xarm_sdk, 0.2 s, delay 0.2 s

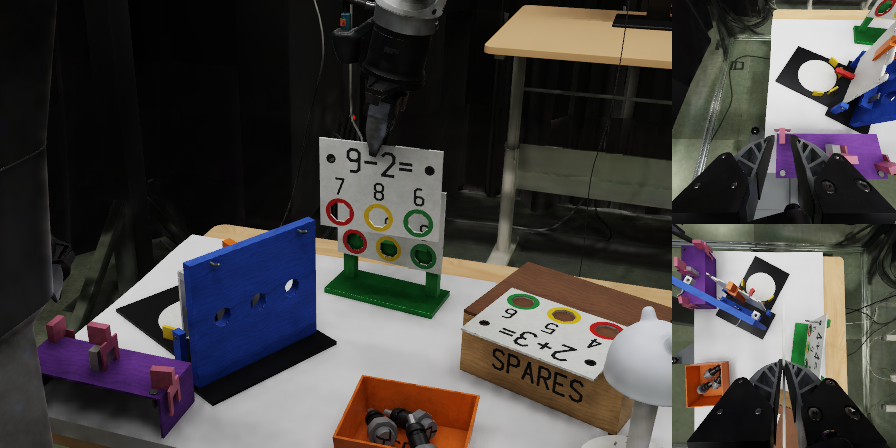R 532 -182 261, 1 21 -98, 100 0 1, 3. L 264 150 125, 46 0 -89, 1 -100 0, 20. Camera -434 -465 611, 86 30 -42, 33 -94 0
right.set_servo_cartesian([531.8, -182.2, 260.8, 179.2, -12.0, 89.9])
right.set_gripper_position(30)
left.set_servo_cartesian([263.9, 149.6, 124.9, 179.7, -27.7, 0.5])
left.set_gripper_position(213)

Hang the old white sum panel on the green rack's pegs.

right.set_servo_cartesian([539.1, -169.5, 211.6, 180.2, -12.1, 85.3])
right.set_gripper_position(0)
left.set_servo_cartesian([264.0, 149.3, 124.8, 179.7, -27.7, 0.6])
left.set_gripper_position(216)
